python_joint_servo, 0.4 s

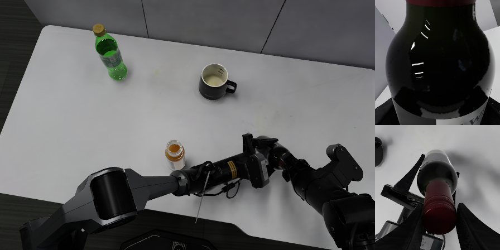R joints 20 64 -53 -5 57 61, 251 -235 235, 46 12 -88, -56 -73 -39, 30. L joints -60 133 -79 -1 -38 32, 319 -221 116, 51 -84 -21, -79 -36 -49, 61. Camera 99 -23 864, 33 6 -94, 17 -98 0
right.servo_j([0.356, 1.109, -0.927, -0.081, 0.996, 1.065])
right.gripper.move(0.030)
left.servo_j([-1.055, 2.320, -1.382, -0.012, -0.665, 0.558])
left.gripper.move(0.061)

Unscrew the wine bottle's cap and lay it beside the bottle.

right.servo_j([0.382, 1.095, -0.931, -0.118, 1.015, 0.211])
right.gripper.move(0.000)
left.servo_j([-1.057, 2.322, -1.380, -0.015, -0.668, 0.564])
left.gripper.move(0.020)
